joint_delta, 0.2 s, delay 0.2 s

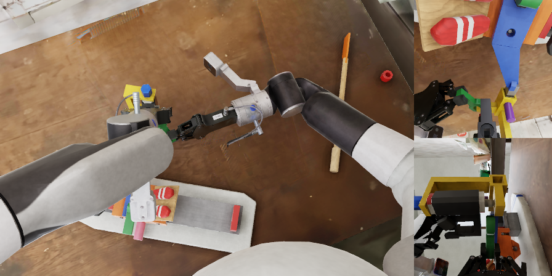R joints 27 36 -43 -66 100 60 41, 415 -47 117, 10 100 0, -3 0 -100, 11. L joints -116 12 126 -101 26 -11 -43, 461 -20 183, 47 -19 -86, 40 92 1, 24. Camera 154 5 979, 25 -12 -96, -44 -90 0

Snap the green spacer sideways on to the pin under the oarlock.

R538513436515531476518489 L500500500500500500500497
